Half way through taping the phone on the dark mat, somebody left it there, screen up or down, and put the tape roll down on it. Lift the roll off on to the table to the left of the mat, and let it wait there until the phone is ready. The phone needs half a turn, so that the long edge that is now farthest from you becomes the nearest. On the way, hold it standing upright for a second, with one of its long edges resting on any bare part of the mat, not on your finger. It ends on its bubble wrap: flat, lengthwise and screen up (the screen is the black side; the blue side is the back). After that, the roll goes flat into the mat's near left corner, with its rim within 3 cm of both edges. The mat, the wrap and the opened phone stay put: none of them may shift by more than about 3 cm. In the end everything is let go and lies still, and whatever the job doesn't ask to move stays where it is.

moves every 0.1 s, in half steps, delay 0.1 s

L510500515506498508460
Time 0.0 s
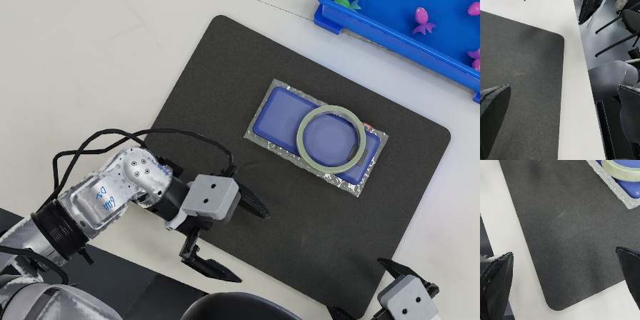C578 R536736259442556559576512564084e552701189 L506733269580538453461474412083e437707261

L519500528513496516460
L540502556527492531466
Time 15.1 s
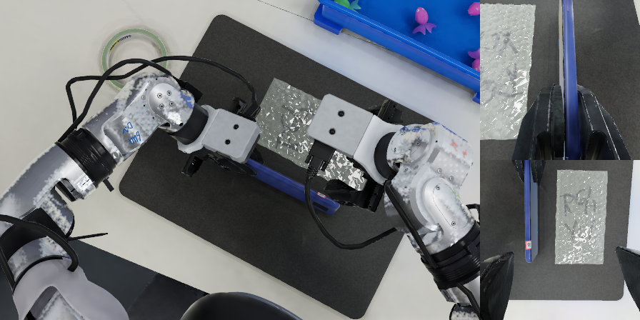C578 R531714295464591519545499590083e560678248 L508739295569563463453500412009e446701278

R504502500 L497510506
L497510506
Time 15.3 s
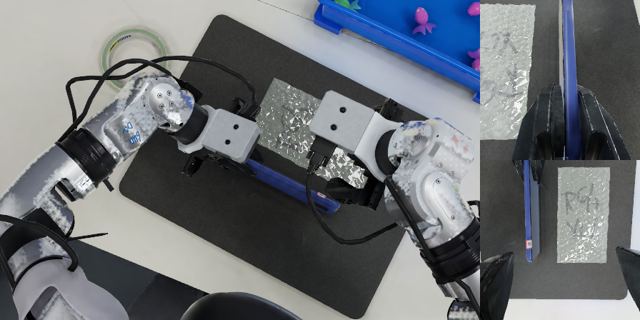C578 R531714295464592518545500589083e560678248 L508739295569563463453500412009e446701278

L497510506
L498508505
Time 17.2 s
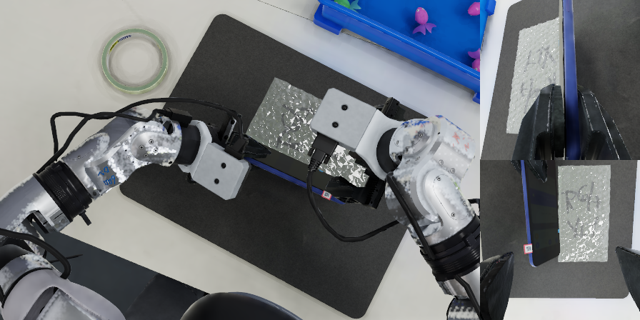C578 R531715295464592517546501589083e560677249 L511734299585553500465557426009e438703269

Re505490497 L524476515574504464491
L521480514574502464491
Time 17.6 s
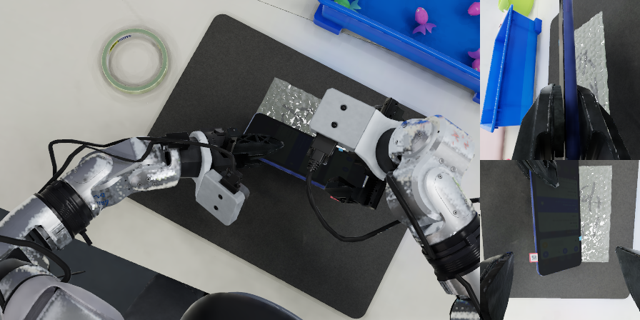C578 R531715295464592516545502589083e560677249 L515732301594529518480589458009e440706265

R495518503 L517486507565502468491
R491524505 L514488506561502470491
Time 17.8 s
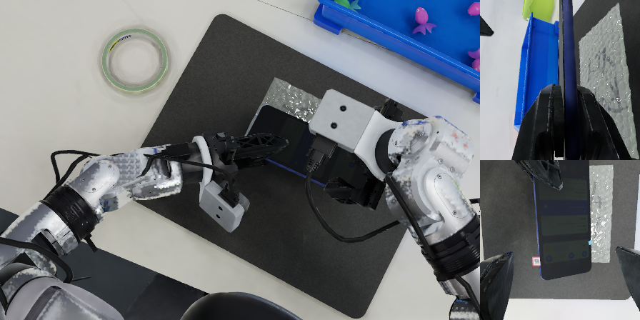C578 R530716295464592516545502589083e560677249 L517731302596516523489597477009e441708264

R492522506 L513490502545502479491
R497516506 L509494500531502486491
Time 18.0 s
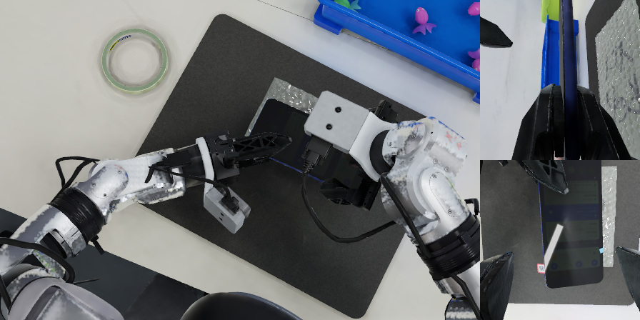C578 R529718295463592516545503589083e559679249 L518730302597506524496600492009e443709264

R500508504 L505494502516500492491
R501504502 L503492501508500494491
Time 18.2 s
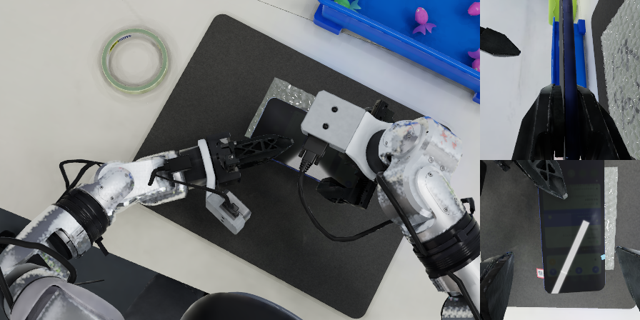C578 R529719296463592516545502589083e559679249 L518730302597503524498600498009e444710264

L503492501
L503490501
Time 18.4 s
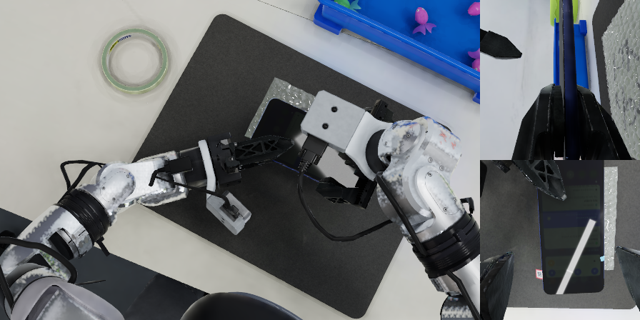C578 R529719296463592516546502589083e559679249 L518730302597502524498600498009e444710264

L503492501
L503492501
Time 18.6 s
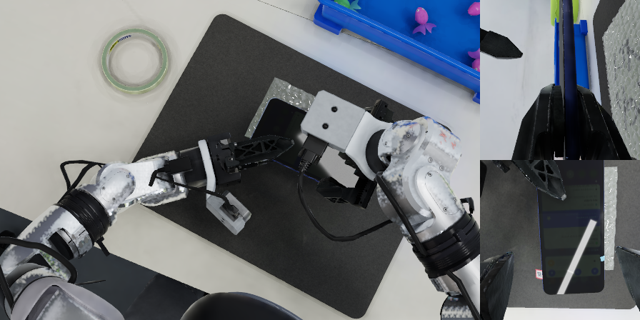C578 R529719296464592516546502589083e559679249 L518730302597502524498600499009e444710264

L503492501
L503494501
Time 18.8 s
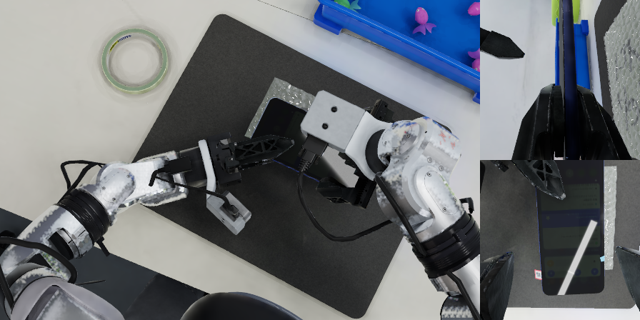C578 R529719296464592517546502589083e559679249 L518730302597501524499600499009e444710264

L503496501
hold
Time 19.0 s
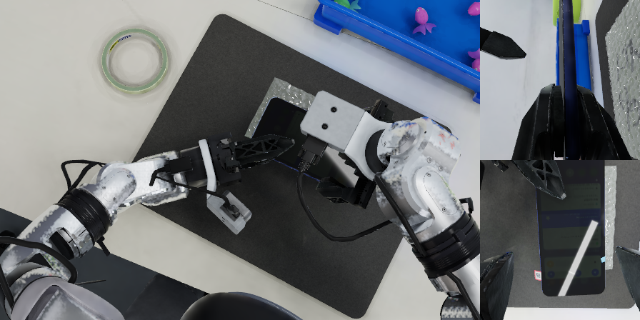C578 R529719296464592517546501589083e559679249 L519729302597501524500600499009e444710264

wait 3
R499512507
R496526513
R491542521
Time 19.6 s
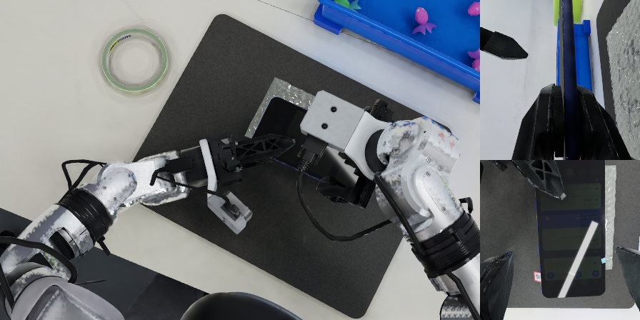C578 R529721297464592517546502589083e558680250 L519729302597500524500600499009e444710264

R490550523500498500500
R492544520
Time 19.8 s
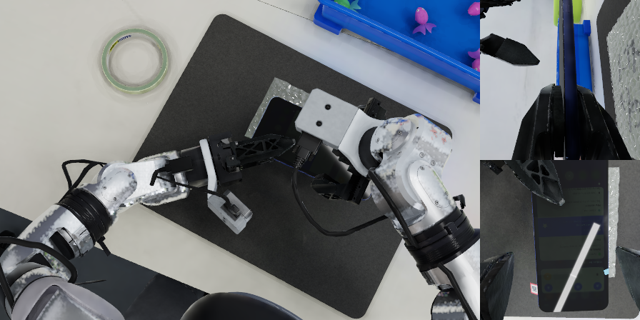C578 R527725298463592516545503589083e556682251 L519729302597500524500600499009e444710264

R494534514
R495526507
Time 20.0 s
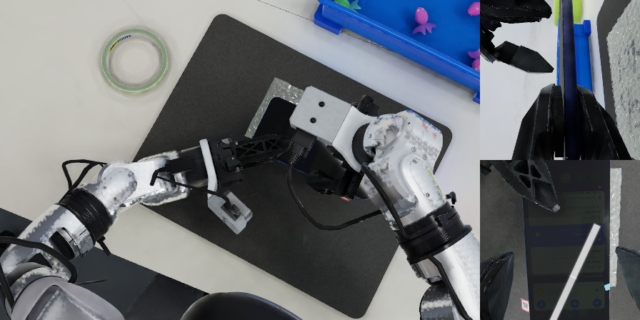C578 R527728300463592516545502589083e555684251 L519729302597500524500600499009e444710264

R494522505
R499514503
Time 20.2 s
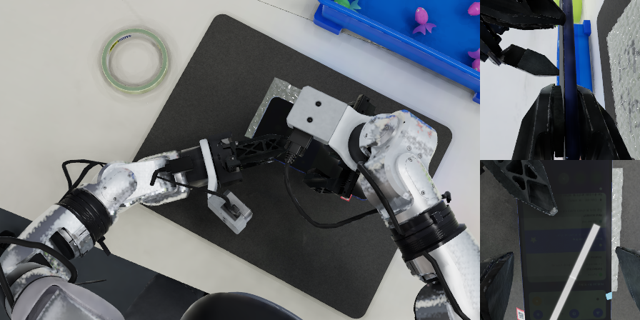C578 R526730300463592516545502589083e554684252 L519729302597500524500600499009e444710264

R499508503
R500504500
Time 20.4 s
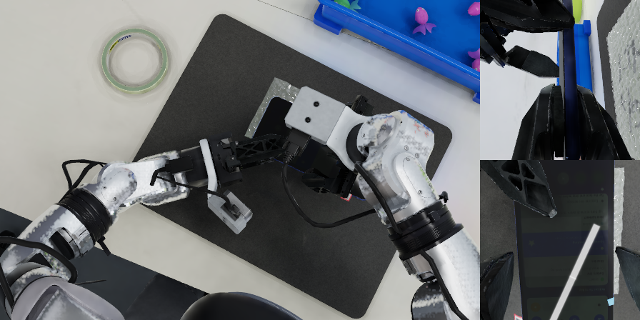C578 R526730300463592516545502589083e553685252 L519729302597500524500600499009e444710264

hold
R499502498500500500460
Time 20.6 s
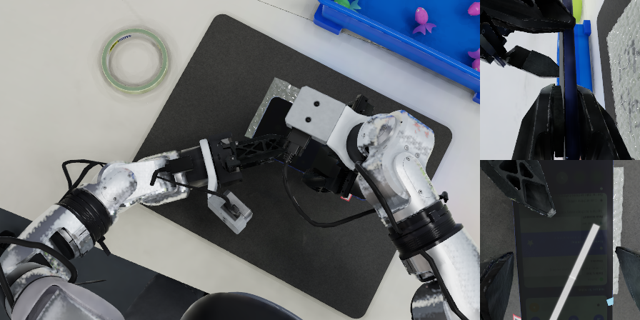C578 R526730300463592516545502589083e553685252 L519729302597500524500600499009e444710264

R500502500499498498460
R500502500500500500460
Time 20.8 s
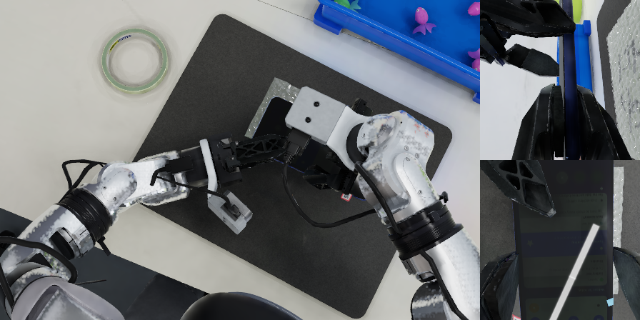C578 R526730300464592517545502589074e553685252 L519729302597500524500600499009e444710264

R500502500500500500460
R500500500500500500460
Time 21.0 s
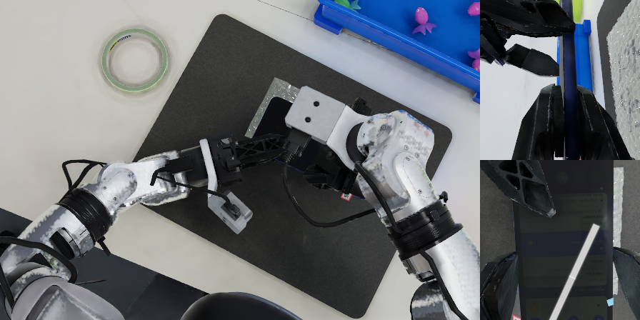C578 R526730301464592517545502589074e553685252 L519729302597500524500600499009e444710264

L500500500500500500527
L498500501500500500527
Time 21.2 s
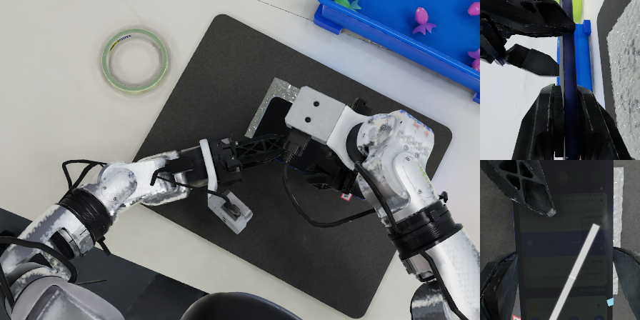C578 R526731301464592517545502589074e553685252 L519729302597499524501600499015e444710264

L498502501501500502521
R499496503 L496508500
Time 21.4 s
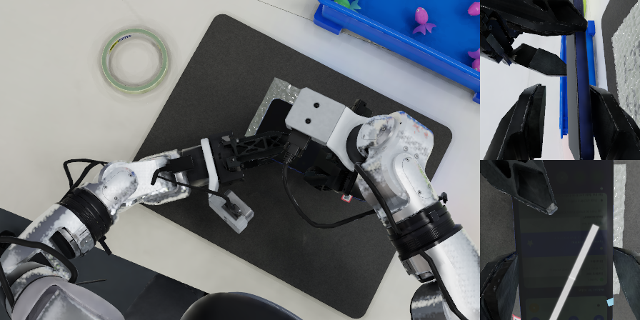C578 R526731300464592516545502589074e553685252 L519728303597498524502600500035e445710264

R499496503 L496508500
R499496503 L497508499
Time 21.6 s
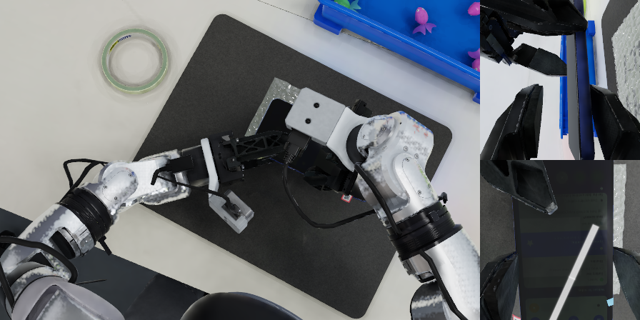C578 R526731300464592516545502589074e553685252 L519728303597499524502600500035e445710264

L497506499
L474506493
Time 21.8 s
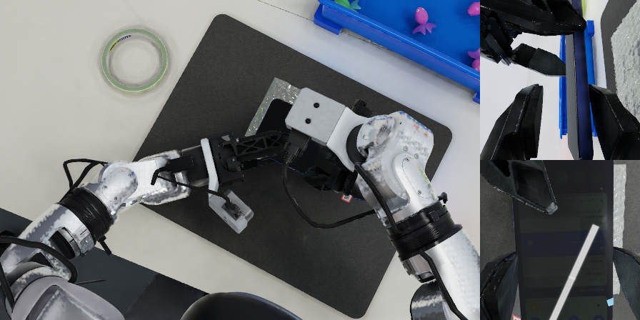C578 R526731300464592516545502589074e553685252 L519728302597499524501600500035e444710264

L451504489
L425498485496500502500
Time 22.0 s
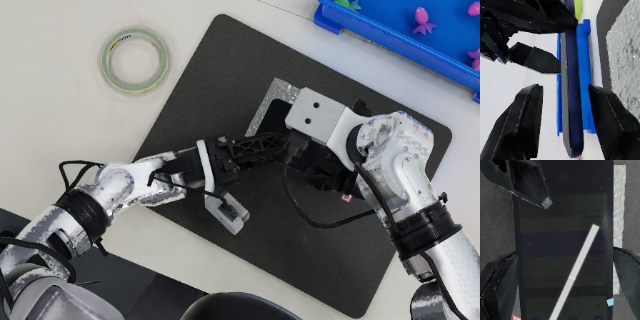C578 R526731300464592516545502589074e553685252 L515730302597502525498600500035e441709263

L415492484493498499500
R500500500 L414492500475488504500
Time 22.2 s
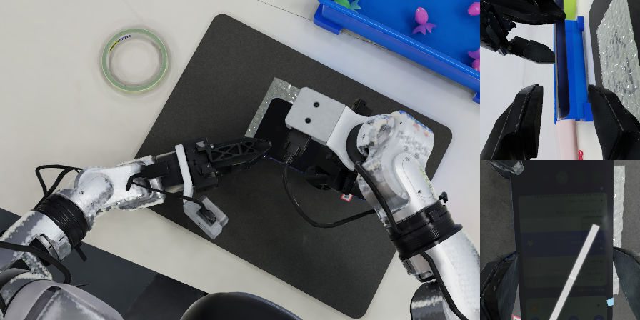C578 R526731300464592516545502589074e553685252 L507731300597504525496600498035e436706261

R501504502 L423492518461480507500
R501508506502500499490 L431494536444470514500
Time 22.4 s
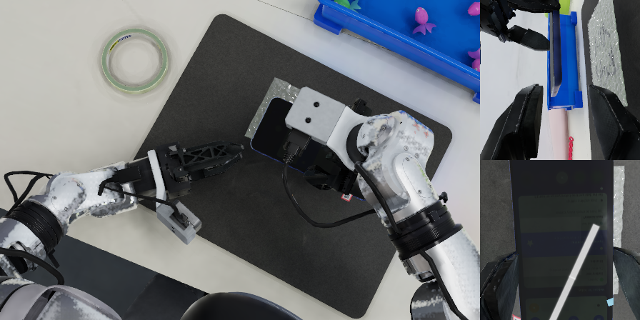C578 R526731301464592516545502589074e553685252 L499731301595511529493599487035e432702259

R500514509 L436496545434466516500
R502520512504502498490 L437496549428462517500
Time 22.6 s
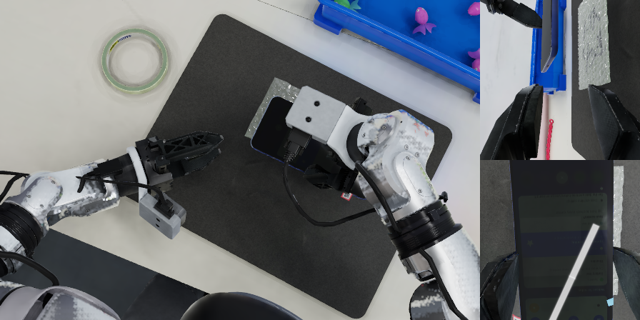C578 R526731301463591517545501589074e553685252 L493732304591523535489594468035e428698258

R505526513 L437498551426460518500
R506530515504504495490 L434502550424460519500
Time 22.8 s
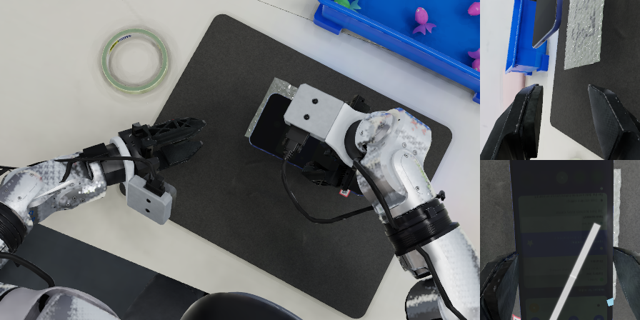C578 R526733303464591518546500589074e552686253 L487732308585537538487584447035e426694259

R505532518504504495490 L434502550425460521500
R507534517504504495490 L431504550425458521500
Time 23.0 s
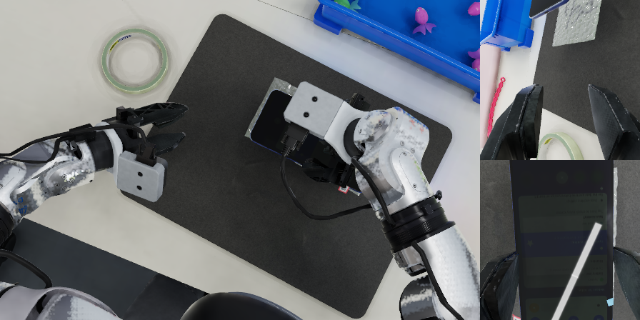C578 R526735304465591520547498588074e550687253 L482733312577552536488569428035e424690261

R507534517504502495490 L430506548425458521500
R507530514 L430504548425458521500
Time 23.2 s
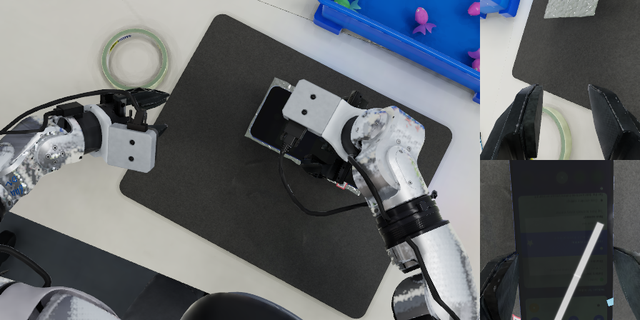C578 R526738306466591522548497588074e549688254 L477734315570565531492550414035e424686264

R506526512503502496490 L423508547424458524500
R506522508 L424516540427458525500
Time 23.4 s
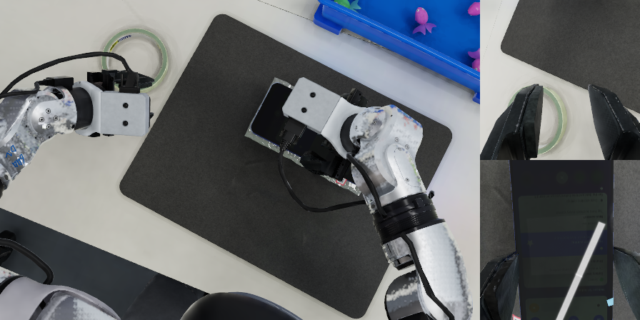C578 R526739308466591523548496588074e547688254 L472733320562575523499531405035e426684269

R505516504 L423522534427460525500
R502510499 L440530518449472520500
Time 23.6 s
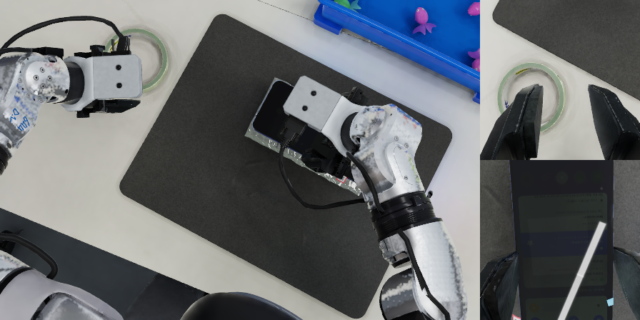C578 R527741308466591524549495587074e546688254 L467734324556582513507511401035e430684275

R502506499 L454540504471482513500
R501506497 L470532495487492509500
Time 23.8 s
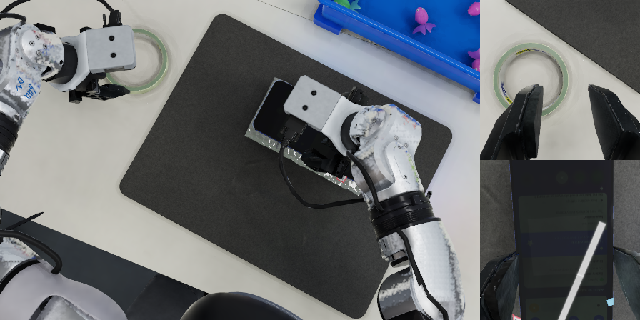C578 R527741308467591524549495587074e546689255 L464737324552585507513500401035e432685277

R501506497 L486510503497496504500
R501504497 L492498506
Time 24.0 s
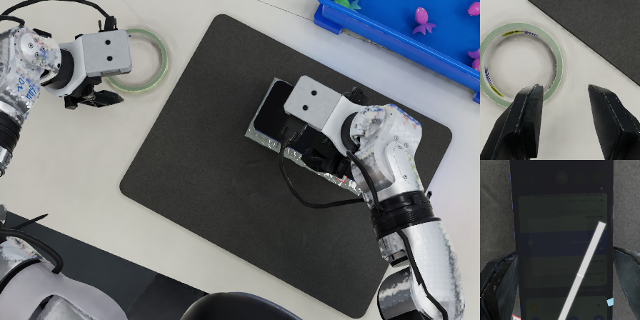C578 R527741308467591524549495587074e546689255 L463739324551586505514498401035e433686278

R501504497 L494498505
R501504497 L494498505
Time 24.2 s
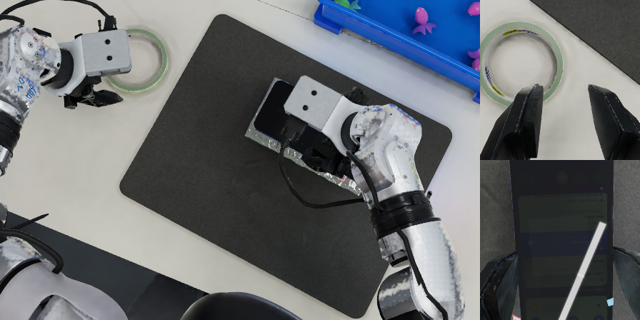C578 R527741308467591524549495587074e546689255 L463739324551586505514498401035e433686278

L494498505
L494498505
